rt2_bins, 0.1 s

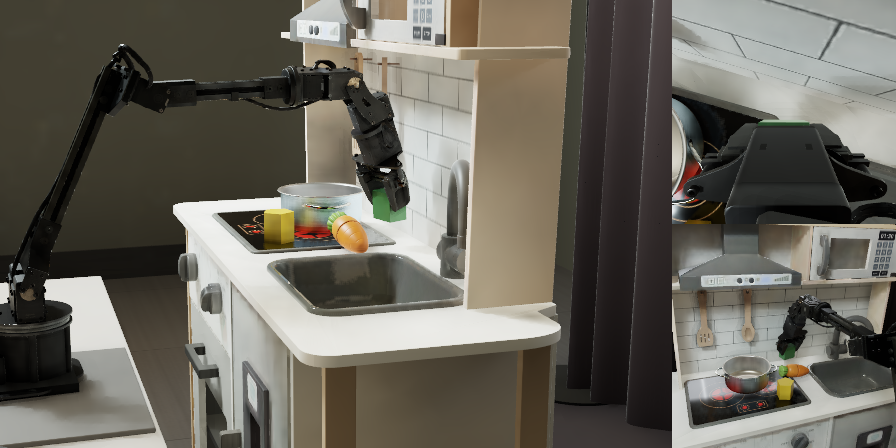R 454 14 66, 37 9 -92, 22 -98 -1, 37. Camera -89 -1240 305, 35 92 -20, 94 -35 0

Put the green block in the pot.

0 128 128 128 128 128 128 255
